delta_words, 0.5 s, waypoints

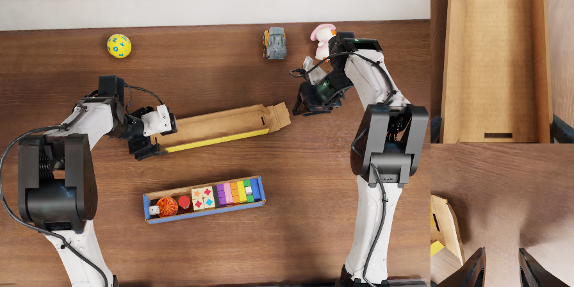R 226 872 433, -41 91 -9, 89 42 18, 30. L -138 882 360, 54 83 12, 20 1 -98, 73. Camera 896, 0 93 37, 100 0 0

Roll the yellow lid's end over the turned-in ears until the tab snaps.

R left 18 up 1 near 2 tipleft 2 open 1 L right 2 down 2 tipaway 0 close 4
